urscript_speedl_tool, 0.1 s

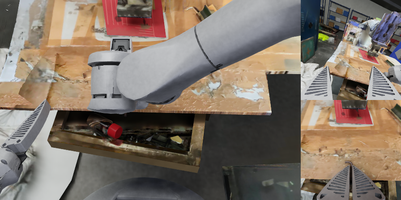R -52 754 426, 1 90 43, 100 -1 0, 4. L -257 640 325, 8 37 93, 95 -31 4, 119. Camera 774, 0 88 48, 100 0 0

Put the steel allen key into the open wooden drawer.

speedl(in_tool([0.014, 0.004, -0.053, -0.01, -0.04, 0.02]), a=5) # right
rq_move(255) # right
speedl(in_tool([0.000, 0.000, 0.000, 0.00, 0.00, 0.00]), a=5) # left
rq_move(2) # left
